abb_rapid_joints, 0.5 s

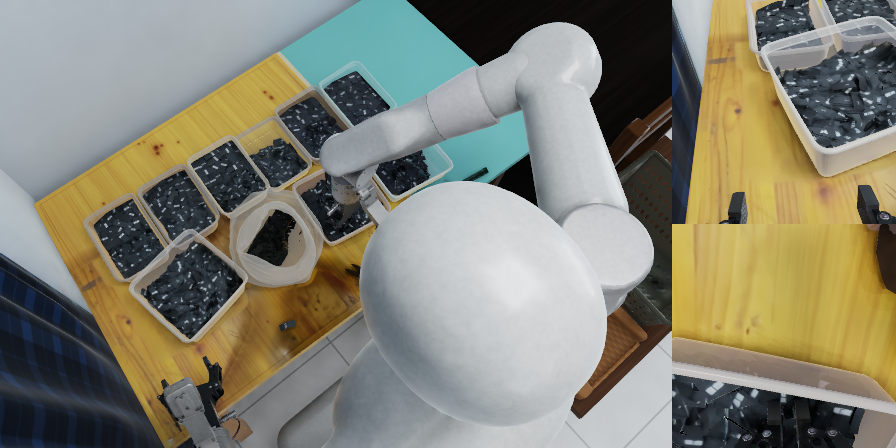R joints 86 36 -122 -92 -29 -32 49, 382 -163 25, 0 0 -100, -13 99 0, 8. L joints 56 15 -10 -128 -14 9 -8, 299 259 107, 89 -13 -44, -15 -99 0, 71. Camera 16 159 1137, 31 -25 -92, -63 -78 0
T_ROB_R: MoveAbsJ [86.2,36.1,-121.6,-92.1,-29.3,-31.7,48.7], vmax, fine, tool0;
T_ROB_R: g_MoveTo 8.1;
T_ROB_L: MoveAbsJ [55.9,14.8,-9.9,-128.1,-14.1,8.6,-7.6], vmax, fine, tool0;
T_ROB_L: g_MoveTo 70.6;

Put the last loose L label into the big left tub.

T_ROB_R: MoveAbsJ [89.3,37.5,-121.2,-94.8,-26.4,-32.6,51.5], vmax, fine, tool0;
T_ROB_R: g_MoveTo 0.0;
